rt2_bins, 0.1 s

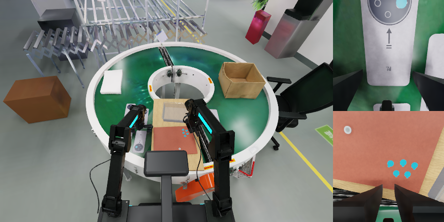R 411 -148 115, 0 0 -100, 97 26 0, 19. L 459 178 12, 0 0 -100, 4 100 0, 83. Camera -104 27 922, 64 -2 -76, -1 -100 2

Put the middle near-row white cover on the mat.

0 128 128 128 128 128 128 195 128 128 128 127 127 128 78
